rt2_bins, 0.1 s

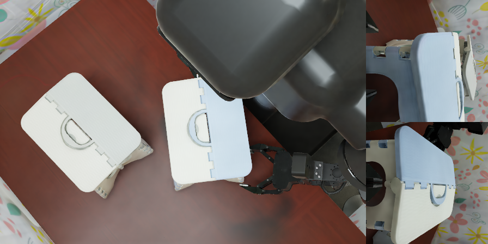R 39 -95 154, 48 76 -44, 85 -53 0, 0. L 98 131 105, 61 -69 -39, -76 -65 -3, 76. Camera 260 99 1173, -12 -13 -98, -75 66 0

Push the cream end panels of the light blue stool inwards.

0 130 131 126 128 128 128 255 132 124 127 128 128 127 77
